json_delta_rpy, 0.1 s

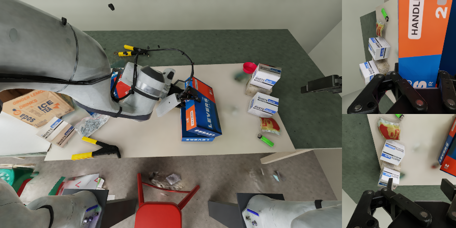R 346 -434 374, 45 -1 -89, -1 100 -1, 88. L 444 -102 154, 0 -82 -58, -2 58 -82, 57. Camera 71 0 702, 50 1 -87, 2 -100 -1

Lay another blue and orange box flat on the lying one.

{"left": {"position": {"x": -0.6, "y": 0.1, "z": 1.2}, "rotation": {"roll": -0.1, "pitch": 0.1, "yaw": -0.2}, "grip": 1.00}}
